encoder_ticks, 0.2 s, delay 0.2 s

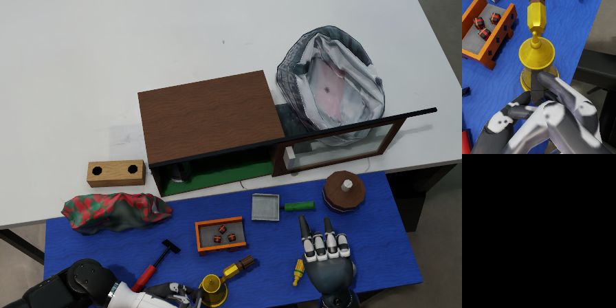R joints -1 -5 13 -11 -100 9 -51, 379 -119 213, 78 62 3, -23 24 94, 33, tips -75 86 152, -81 139 161, -83 101 130, -110 121 131, -97 103 84. L joints -49 53 -79 -3 121 10 64, 293 90 61, 31 -57 -76, -90 -43 -4, 11, tips 65 102 153, 68 138 157, 74 111 130, 101 133 132, 88 112 84. Camera 140 38 957, 46 -5 -89, -11 -99 0
2036,1987,2200,1918,910,2146,1469,33,-75,86,152,-81,139,161,-83,101,130,-110,121,131,-97,103,84,1489,2646,1146,2019,3422,2161,2775,11,65,102,153,68,138,157,74,111,130,101,133,132,88,112,84

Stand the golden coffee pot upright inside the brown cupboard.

2036,1987,2200,1918,910,2146,1469,39,-74,87,152,-81,139,161,-83,101,130,-110,121,131,-97,103,84,1464,2674,1154,1966,3396,2128,2762,0,65,102,153,68,138,157,74,111,130,101,133,132,88,112,84
